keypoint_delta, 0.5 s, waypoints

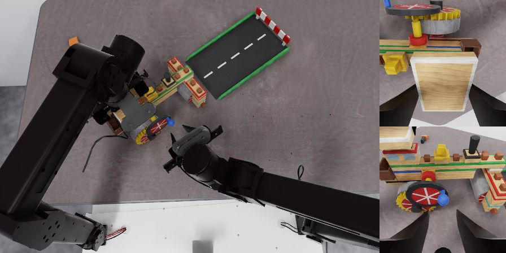R -27 623 177, -50 52 69, 81 0 59, 37. L -175 569 242, -16 97 20, -77 1 -63, 63. Camera 765, 0 95 30, 100 0 0

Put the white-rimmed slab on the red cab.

R499499500505501503498501497 L500508500531500526469500474
